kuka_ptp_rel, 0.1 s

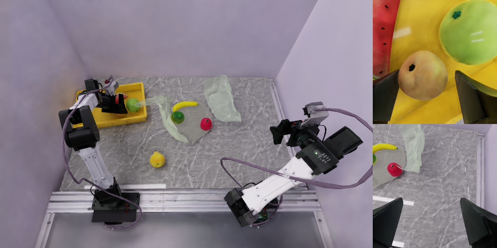R joints -62 47 74 -73 -65 -43, 187 -349 345, 94 16 -31, 17 -99 2, 84. L joints 15 120 87 -31 29 20, 465 361 48, 51 -37 -78, -27 -93 26, 79. Camera -177 8 952, 52 -1 -85, -1 -100 1

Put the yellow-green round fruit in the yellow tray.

R: GRIP(84.7)
L: GRIP(79.4)
